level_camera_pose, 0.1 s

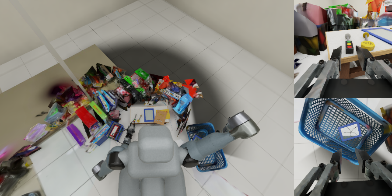R 596 1264 270, 0 100 0, -67 0 74, 30. L -157 1507 496, 24 12 96, 97 0 -24, 30. Camera 1647, 0 88 47, 100 1 0
R649816317500600500433500574030 L461877374524512596597500476030

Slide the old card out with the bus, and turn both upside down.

R649816317500600500433500574031 L459875367524512596597500476030
